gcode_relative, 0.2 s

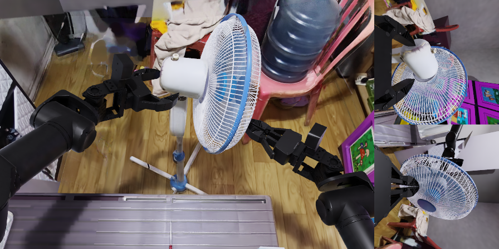R 618 -196 220, 63 77 -7, 78 -63 -1, 0. L 722 20 274, 54 -80 -28, -83 -56 0, 94. Camera 163 -8 902, 56 -2 -83, 0 -100 2

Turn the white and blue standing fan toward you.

T1 G91 G1 X-2.4 Y3.0 Z-0.1 A0.0 B0.0 C0.1 S0.0
T2 G91 G1 X-2.2 Y-3.5 Z-0.3
